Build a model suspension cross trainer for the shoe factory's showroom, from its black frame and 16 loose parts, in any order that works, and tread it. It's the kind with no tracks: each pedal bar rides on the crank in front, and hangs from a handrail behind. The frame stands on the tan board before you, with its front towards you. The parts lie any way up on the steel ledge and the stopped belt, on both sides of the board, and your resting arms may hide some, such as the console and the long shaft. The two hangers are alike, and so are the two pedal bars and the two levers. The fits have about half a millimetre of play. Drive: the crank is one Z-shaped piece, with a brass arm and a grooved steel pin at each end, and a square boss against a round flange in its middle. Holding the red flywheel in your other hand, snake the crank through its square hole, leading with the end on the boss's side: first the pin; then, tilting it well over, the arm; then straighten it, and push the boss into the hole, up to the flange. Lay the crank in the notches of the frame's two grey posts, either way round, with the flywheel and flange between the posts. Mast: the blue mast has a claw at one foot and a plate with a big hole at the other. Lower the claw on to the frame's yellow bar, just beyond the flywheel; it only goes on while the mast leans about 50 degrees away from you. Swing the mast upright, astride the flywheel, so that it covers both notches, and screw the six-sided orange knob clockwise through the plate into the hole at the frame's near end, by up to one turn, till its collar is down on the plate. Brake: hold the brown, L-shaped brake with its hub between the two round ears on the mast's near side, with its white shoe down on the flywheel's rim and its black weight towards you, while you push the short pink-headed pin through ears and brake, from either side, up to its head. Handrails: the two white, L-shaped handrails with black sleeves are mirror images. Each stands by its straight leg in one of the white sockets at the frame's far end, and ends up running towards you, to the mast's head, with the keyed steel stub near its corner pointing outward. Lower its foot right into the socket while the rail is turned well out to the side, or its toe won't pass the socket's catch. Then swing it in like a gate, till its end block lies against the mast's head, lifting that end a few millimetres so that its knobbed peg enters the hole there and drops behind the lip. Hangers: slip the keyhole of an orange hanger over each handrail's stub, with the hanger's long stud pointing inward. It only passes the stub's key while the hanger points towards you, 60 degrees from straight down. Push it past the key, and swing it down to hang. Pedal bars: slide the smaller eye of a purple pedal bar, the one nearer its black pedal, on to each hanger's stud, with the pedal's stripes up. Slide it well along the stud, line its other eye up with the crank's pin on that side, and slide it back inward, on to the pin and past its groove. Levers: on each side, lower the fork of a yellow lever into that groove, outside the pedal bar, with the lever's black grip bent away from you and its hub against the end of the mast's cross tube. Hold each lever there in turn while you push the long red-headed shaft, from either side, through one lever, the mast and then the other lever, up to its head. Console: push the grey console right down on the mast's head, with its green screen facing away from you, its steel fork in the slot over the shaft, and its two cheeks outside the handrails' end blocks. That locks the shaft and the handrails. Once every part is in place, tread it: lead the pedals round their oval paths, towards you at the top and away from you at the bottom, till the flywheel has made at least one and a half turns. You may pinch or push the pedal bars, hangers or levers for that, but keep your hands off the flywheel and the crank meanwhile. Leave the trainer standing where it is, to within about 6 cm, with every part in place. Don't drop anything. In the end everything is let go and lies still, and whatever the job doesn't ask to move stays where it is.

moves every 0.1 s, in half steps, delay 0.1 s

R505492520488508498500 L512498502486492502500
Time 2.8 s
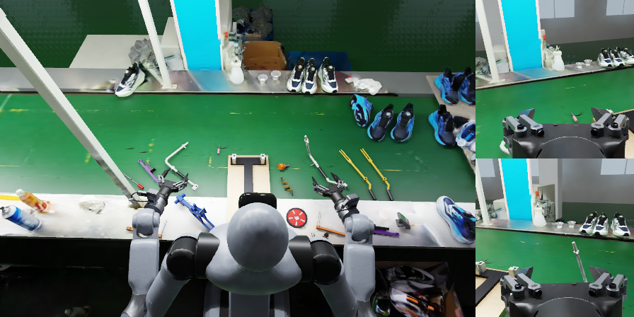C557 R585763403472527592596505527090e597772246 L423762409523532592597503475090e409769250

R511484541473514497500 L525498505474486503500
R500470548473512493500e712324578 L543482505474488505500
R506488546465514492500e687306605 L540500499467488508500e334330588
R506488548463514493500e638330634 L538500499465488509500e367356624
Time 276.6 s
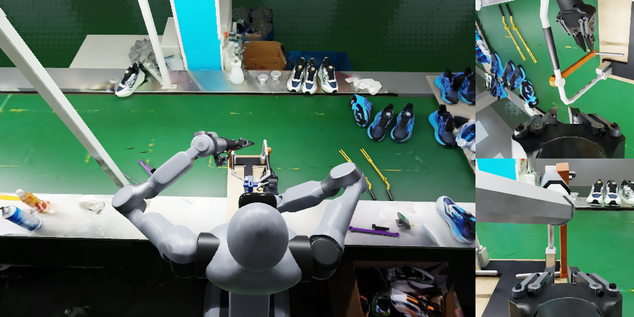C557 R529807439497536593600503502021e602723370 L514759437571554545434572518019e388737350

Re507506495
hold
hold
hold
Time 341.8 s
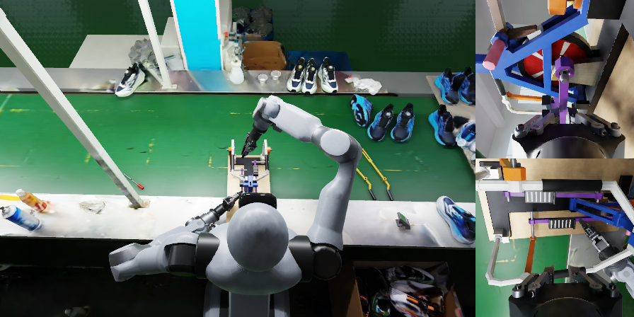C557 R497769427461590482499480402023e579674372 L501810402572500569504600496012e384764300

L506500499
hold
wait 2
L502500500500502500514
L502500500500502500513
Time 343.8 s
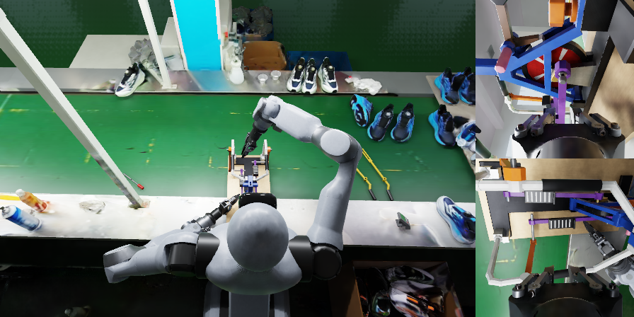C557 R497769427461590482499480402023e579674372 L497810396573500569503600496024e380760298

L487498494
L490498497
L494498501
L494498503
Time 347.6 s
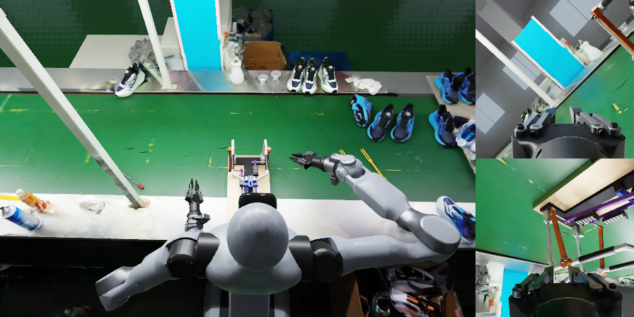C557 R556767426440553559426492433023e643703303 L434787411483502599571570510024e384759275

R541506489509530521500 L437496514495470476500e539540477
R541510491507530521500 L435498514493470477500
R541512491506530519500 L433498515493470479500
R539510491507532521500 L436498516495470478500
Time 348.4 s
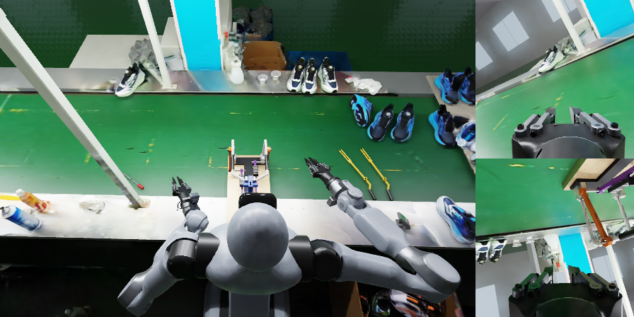C557 R575769425463529588409473470023e642719280 L406792415448526582581547537024e400776273

R533516492503530522500 L427514513495468478500e527532541
R531518490503528524500 L425518512495468478500e516524546
R531518492501528524500 L427516511494472481500
R515512494500516514500 L452508506497482488500
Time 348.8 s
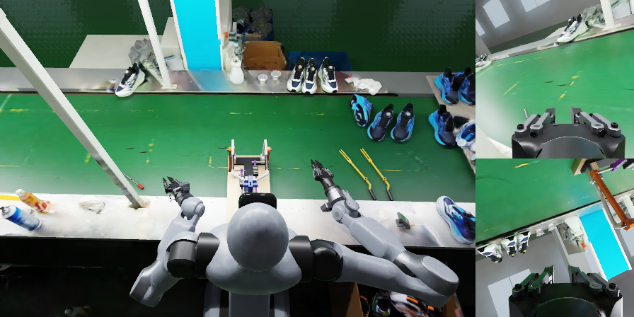C557 R584772423480521596410458490023e642721278 L392798416437540567578536552024e407783280

R513508494502514512500 L450510506497480488500
R528510496502524518500e499518504 L440526506494476481500e498506547
R516512496500516514500e495530493 L448514507496480486500e479494539
R514508496500514516500 L444510505497482490500
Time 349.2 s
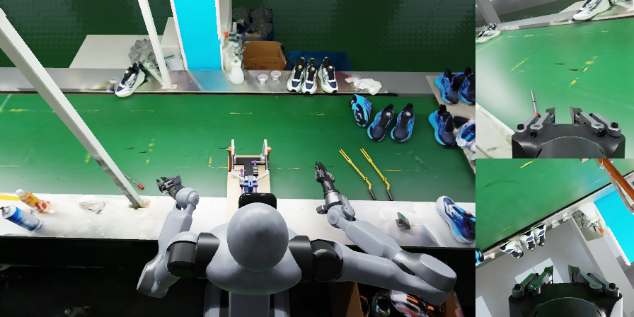C557 R589774423490519598414450501023e642721280 L383803416434549557574529560024e410786287

R526508497501522522500 L440524504494478485500
R518512496500518516500e480566470 L446518501495480489500
R516512496500516516500e468586454 L446518503497480488500e483492538
R526508499503520522500 L440530502494476483500e479488543
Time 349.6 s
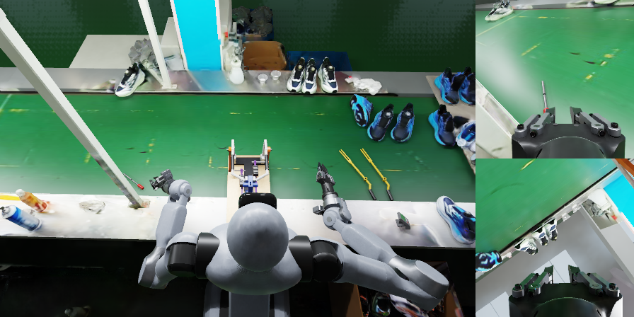C557 R593777422502519598422439513023e639732276 L372807417432558545567524570024e409786295

R520506499502516518500 L438520502495480489500
R520510497500516516500e462572469 L449530496497486492500
R524512497498518516500e451584462 L452550488497488492500e466478500
R526510499500518518500 L450558486497490492500e455470498
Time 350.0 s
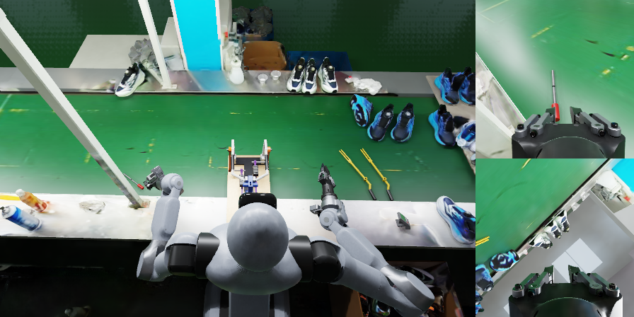C557 R598780421512520597432430522023e633745270 L362814416433566535560520577024e407784300

R514498500502510512500 L464534488496494499500
R522510497500514516500e459552481 L489516491
R534516496499522526500e443574477 L498502496e470478500
R540520497498526531500 Le462470501
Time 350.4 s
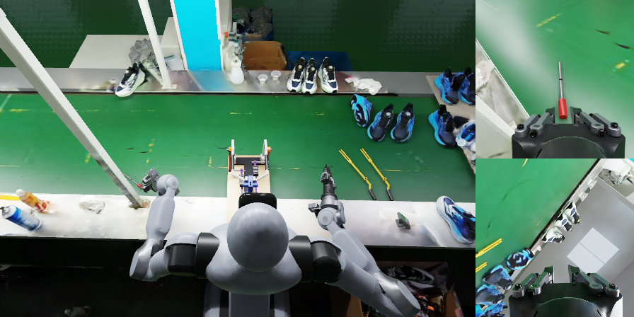C557 R602782421520522595445422530023e625757266 L357821414434568532558520579024e401781300

R542516499498524529500 L494496499
R544518498498522531500e445558495
R546522496498522531500e437562494 Le478482503
R548524496498524533500 L496498499e472476504
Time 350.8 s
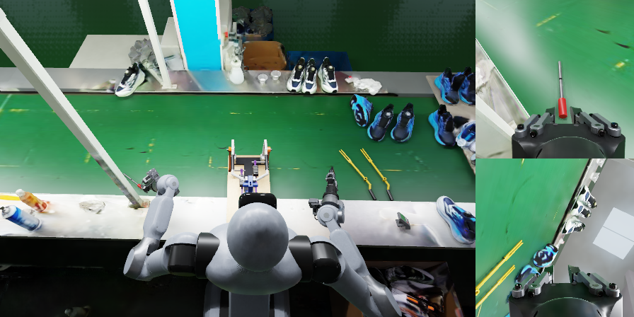C557 R610787420530530591469413539023e615768264 L357821414434568532558520579024e397777300

R546522498498522533500 L494494501
R548522498498520533500
R552524495496520533500e455540514
R554526495496518533500e456540516 Le480482503
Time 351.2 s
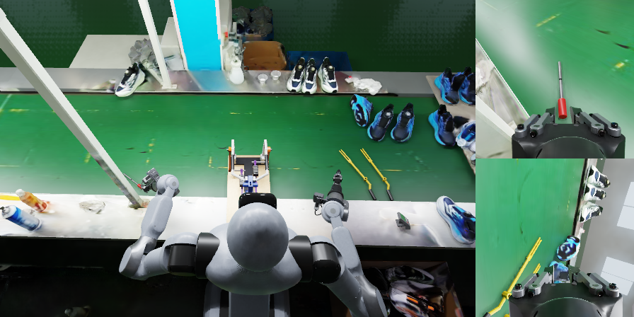C557 R619793419534541585497410544023e608776266 L356820415434568532558520579024e394775301

R554524497496516535500 L496498499e476478503
R560528494496516533500 L494496499
R560526496496516533500
R560532494494516535500
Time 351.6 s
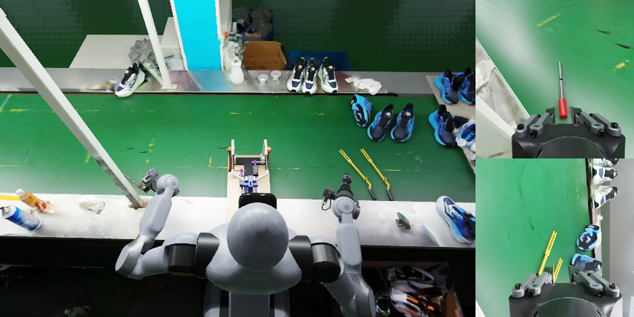C557 R629798418532552579525415546023e602781270 L356820414433568532558520579024e391772301

R562528496496514535500 Le486486502
R566532496497512537500 Le484484502
R570534495497512537500 L496496501
R572534495496510535500
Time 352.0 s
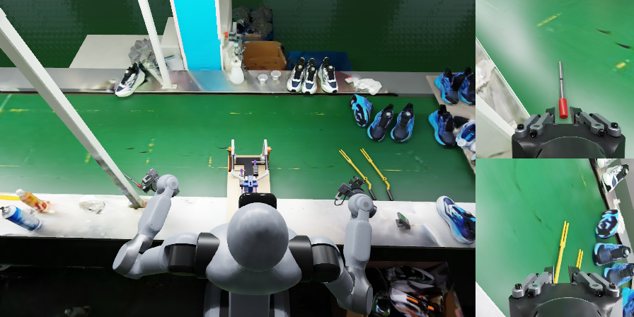C557 R640805417523562575550427546023e602783275 L356821414433568531558520579024e389770301

R570536495496510535500
R548522496497508523500
R546520496499506520500 Le488488503
R552528497498504529500 Le488486503
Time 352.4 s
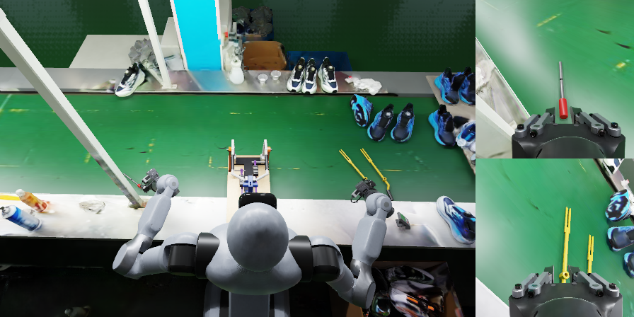C557 R650810416513568572567440544023e605783282 L356821414433568531558520579024e389770302

R552524493497504523500
R550524496499504522500
R548528496499502526500
R556526495499504524500
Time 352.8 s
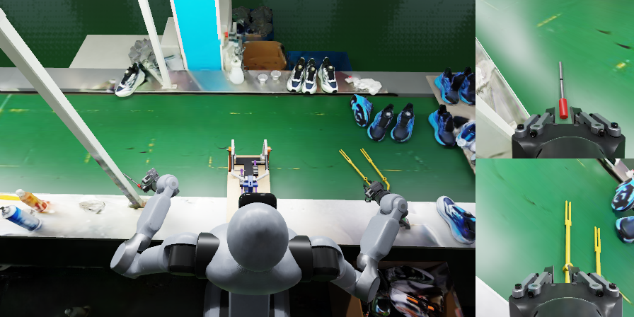C557 R658814416503570572576452544023e608782287 L356820414433568531558520579024e388769302

R532516498498504512500e526482511
R522514497497502510500e523482507
R520516497500500512500 Le492490501
R526516497500502512500 Le490488503
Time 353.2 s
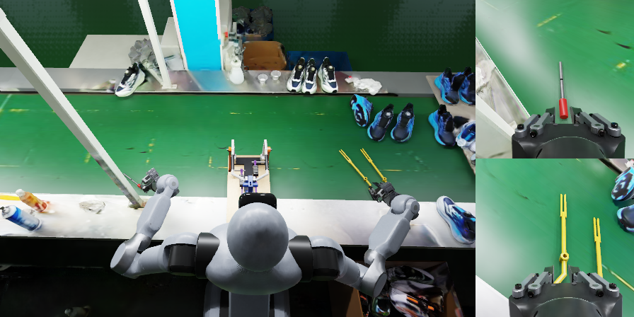C557 R666818415495570571582463543023e614777291 L356820414433568531558520579024e388768302

R520512497499502510500
R516506500499502508500
R512508500499500508500e521482503
R510506501499500508500e522480501
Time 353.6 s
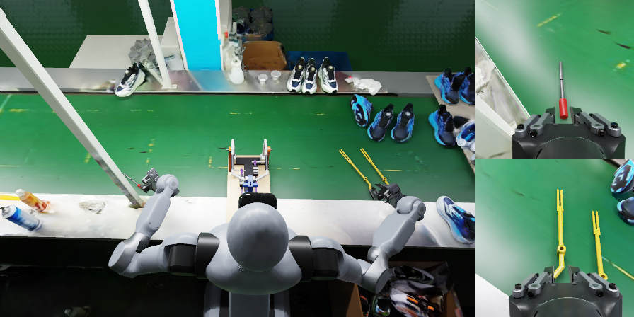C557 R670820415490570571585469543023e616775295 L356820414433568531558520579024e386767302

R516510496499500506500
R510512499499500506500
R506506499
hold
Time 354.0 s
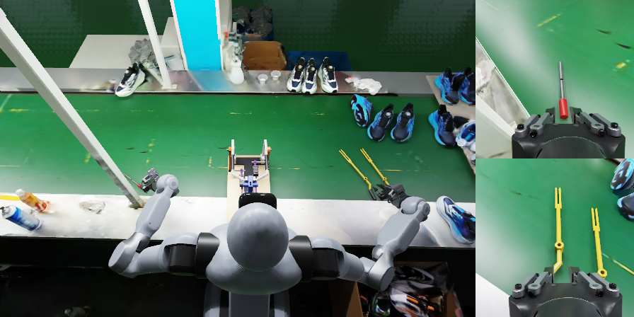C557 R673821415488570570586472543023e619773296 L356820414433568531558520579024e386767302

hold
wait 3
R496518519 L489522505
R494534535500500502500 L481538510
R492538535 L479542509
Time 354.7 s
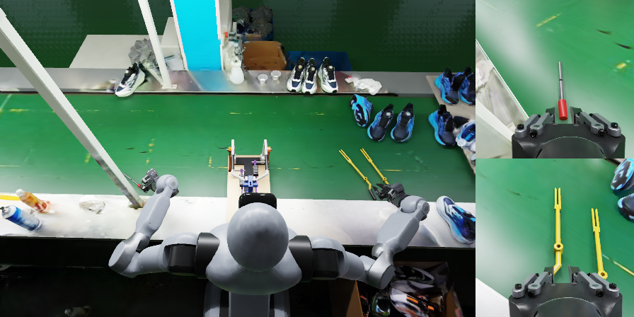C557 R672823417487570570586473543023e619772298 L355823415433567532558520579024e387767303

R495528521 L487528506
R498520516 L489520505500498500500
R498520516498502502500 L489518507
R498520516 L489518507
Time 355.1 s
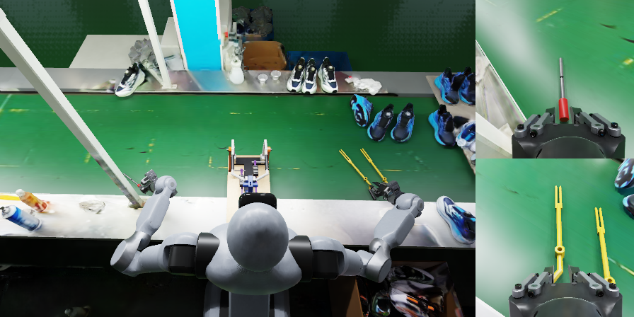C557 R671828422486570570587474543023e619772303 L351828416433567531557520579024e387768304

R498516512e503494510 L491514505
R499514510e505494505 L493512507
R501510504 L497508504
R501508506 L497506504
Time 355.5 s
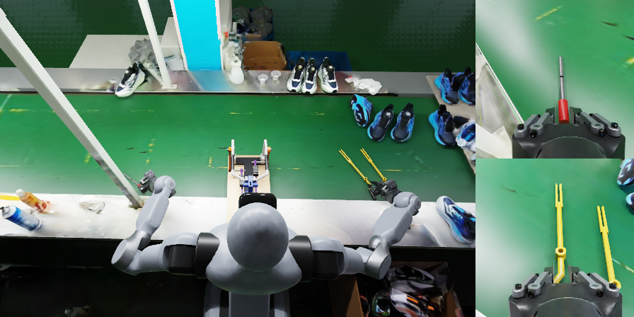C557 R671831425486570570587475543023e619772305 L349831418433568531557520580024e388769305

R499508510 L495508505
R499508508 L495508505
R499508504 L496506502e508510501
R501506504 L501504504e508510501
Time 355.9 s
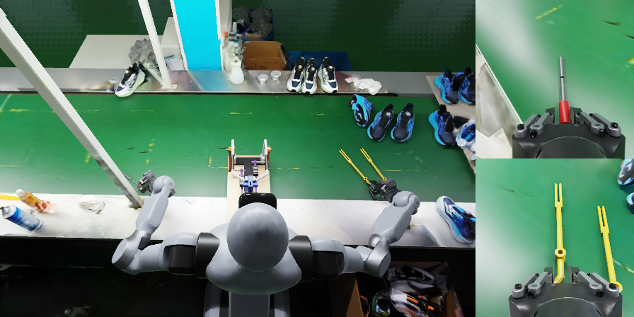C557 R671832426486570570587475542023e619772307 L348832418433567531557521580024e388769305

R500504502 L502506502
L500504500
hold
hold
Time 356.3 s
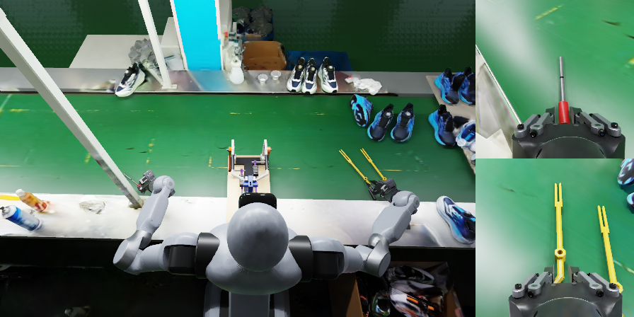C557 R671832427486570570587475542023e619771307 L348832419433567531557520580024e389770306

hold
R500504500 L502502500
R500504500 L502504500
R500504500
hold
R500502500500500500477 L500502500500500500476
R500500500500500500477 L500502500500500500476
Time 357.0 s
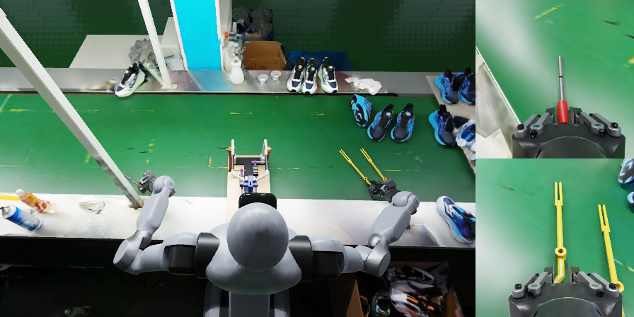C557 R671833426486570570587475542018e619772307 L348832419433568531557520580020e389770306

R500500500500500500487 L500500500500500500485
R500500500500500500492 L500500500500500500485
R498500500500500500492 L500500500500500500485
R498500500500500500492
R500490500 L500490500
R500480500 L502480500
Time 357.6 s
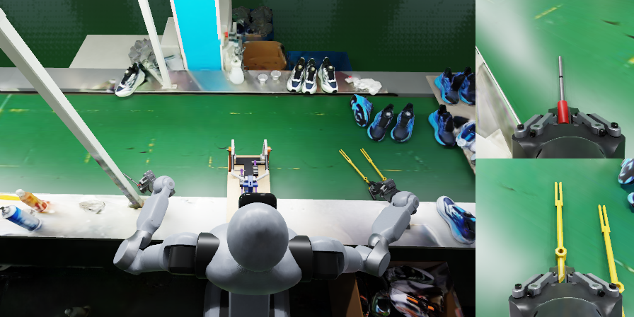C557 R671833426486570570587475542010e619772307 L348832419433568531557520580017e389770306

R500458502 L504462503
R502442502 L509450507
R502432502 L514440512
R502430502 L516434516
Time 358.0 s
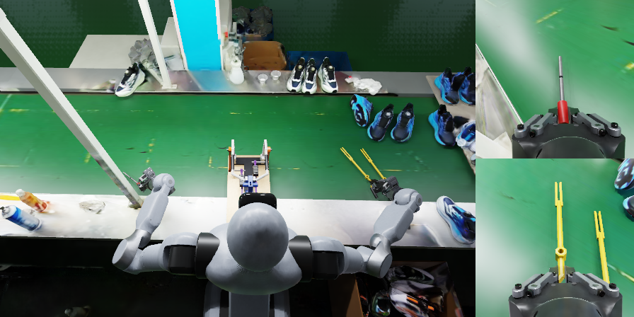C557 R671825426486570570587475542010e620771306 L349826419433568530557521579017e388769306

R500456502 L510456513
R500482502 L503480508
L498496500
hold
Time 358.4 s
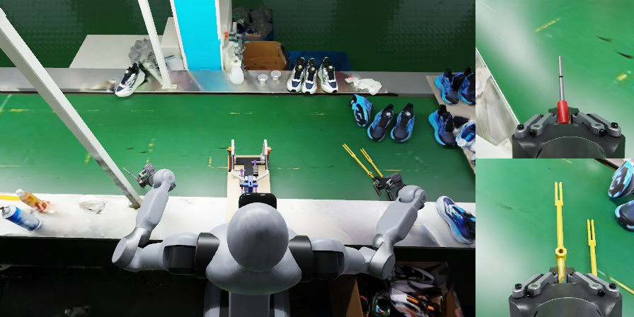C557 R671818427487570570587474542010e621769304 L351819421433568531557520579017e388768307

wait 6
R481476496505492493491
R461454495511484489491
R455446494512480486491
R455446494512482486491
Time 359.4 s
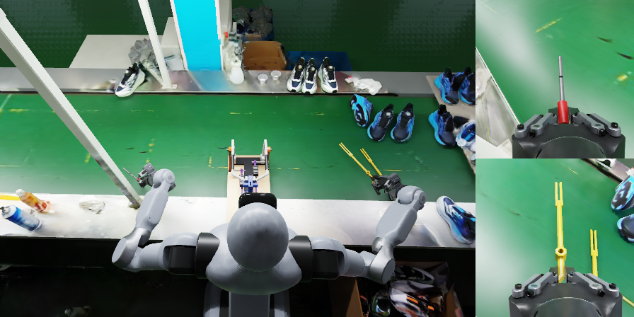C557 R665812426485568572582468547010e621771300 L351819421433568531557520580017e388768307

R453446494514484486491e502498451 Le486484504
R449444496514482484491e504494451 Le484482504
R473468495507488489491
R471464498509490491491
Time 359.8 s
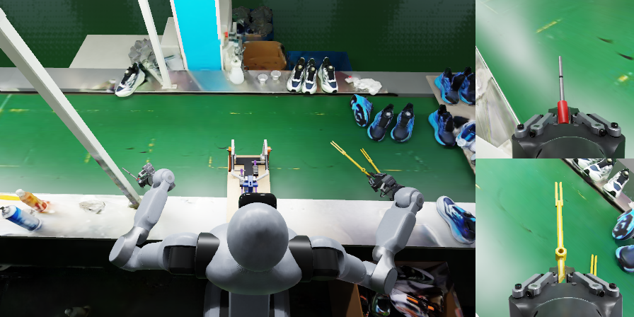C557 R657803424482563576574458553010e621771292 L350819420433567531557520580017e386766308

R459456495510486487491
R447446497514484484491
R470466500509490491491
R467470498509490491491e503494477 Le490488503
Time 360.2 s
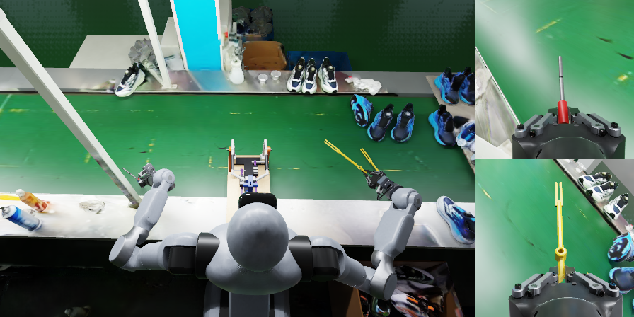C557 R648794423480558579564447556010e619772287 L351819420433567531557520580017e386766308

R455458498513486488491e500496470 Le490486503
R449450498514484486491
R447450499516484486491
R445452497518484484491
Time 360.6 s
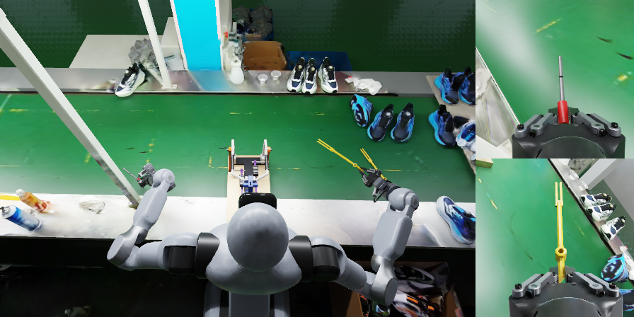C557 R640787423477554581555439557010e619771283 L351819421433568531557520580017e385764308

R451458498516486486491
R449458498516486486491
R445456499520486483491
R451462498518488486491
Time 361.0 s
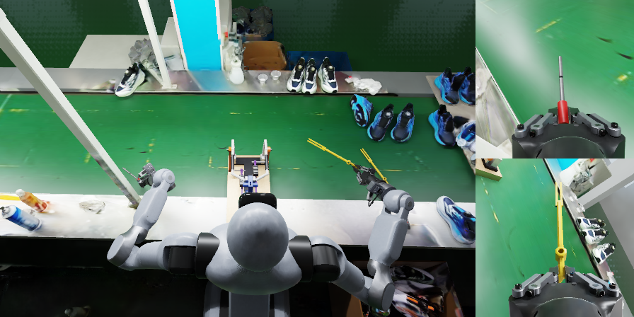C557 R628777422472545585540425553010e616774279 L351819421433568531557520580017e384764308

R451466496517488488491 Le492490503
R445460497520486485491e490504481 Le492488503
R453466498517488488491e492502483
R453472496517488488491 L521482489
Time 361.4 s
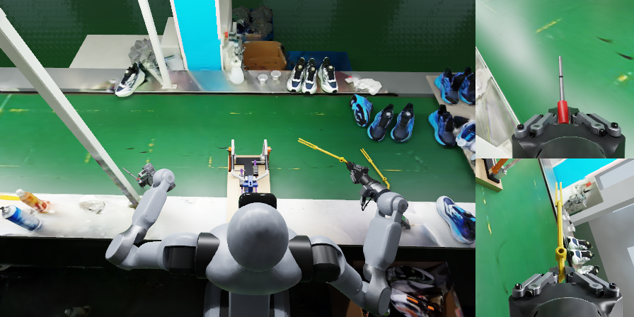C557 R617770421468537587528416546010e612776275 L351819421433567531557520580017e384763308

R447466497520486485491 L542462479
R451470496517488488491 L546458482
R447468497517488488491 L544464484502516502490
R439468494520484485491 L544468482502526504490
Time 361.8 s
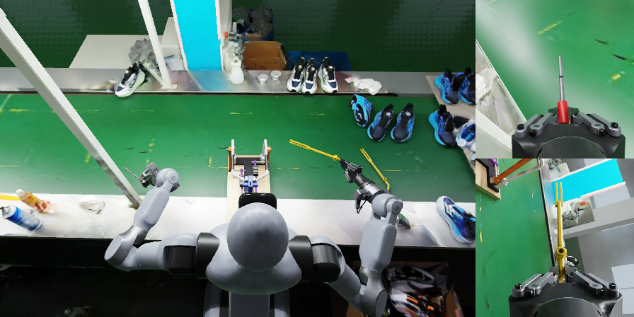C557 R608764420463528589516408536010e610777273 L358812417433567532558520579017e382761307

R447474495517486488491 L538476481501522504490
R449476494517488490491e498496486 L536482485501524504490
R439470494521486487491e502494484 L535482488501530504490
R442480491515486488491 L527484487501524504490
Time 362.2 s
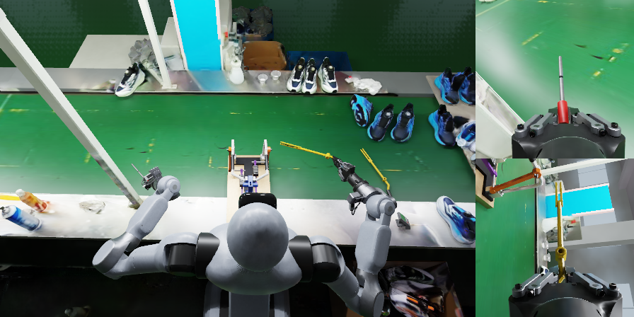C557 R597757419457520588505403524010e607779272 L365807415439565545571521567017e376753299

R442476491515486488491 L527484487501524504490
R436474492518484486491 L532484486502528504490e466416474
R440472491519486488491e517482490 L527484487501526506490
R440472491517486490491e528472484 L528488484499526506490
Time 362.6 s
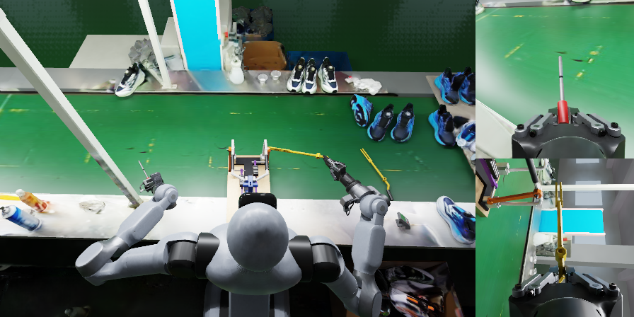C557 R585752417449513585493401512010e606779271 L371803414446563557582522553017e370738293

R434482488514484486491 L530486486501526504490
R434480488514484486491 L530486486501526504490
R436474488515484488491e530472498 L528486484501526506490
R432474486517482488491e544460496 L528488482501526504490
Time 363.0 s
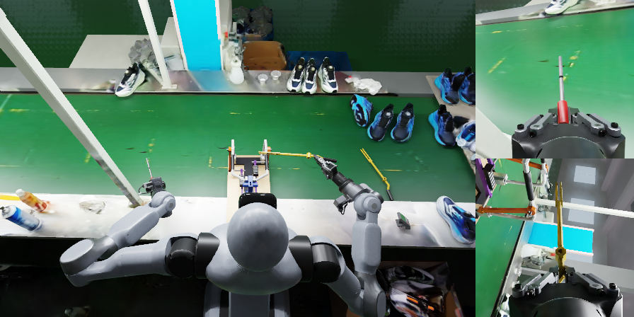C557 R572748415442509581484401499010e610776270 L378799413456560567590525537017e367724289

R432486485514482486491 L526488483500522502490
R430484485512482486491 L524484485501522504490
R430476485514482486491e542462513 L528482484502526504490
R432476485514482486491e554448511 L524484483502524502490
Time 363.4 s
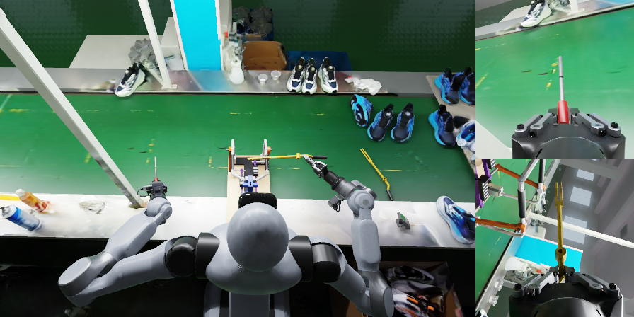C557 R559743412433506574476404486010e615771271 L385795412468558575594527519017e370727275

R431490483512482484491 L522486483501522504490
R429488483512482486491 L524484485501524504490
R429482483513482488491e550446528 L526486485501524504490
R431482483514480486491e563424532 L522484483501524504490e510472465
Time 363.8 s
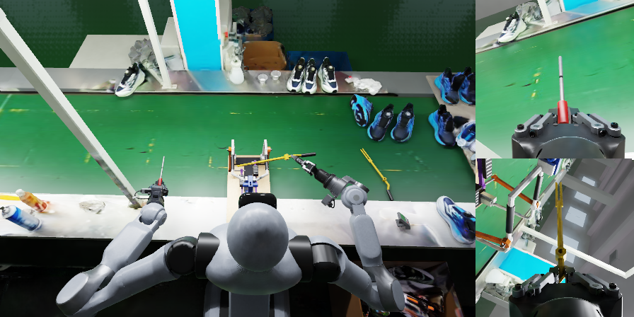C557 R545740409425506566469409473010e623765275 L392791410481556580596529502017e373726265

R429494479512478482491 L528482484501526504490e510468466
R437492484510482487491 L520484485501522506490
R437486482512480484491e544430549 L524484485501524504490
R433488480514478482491e552410558 L530482484502530504490
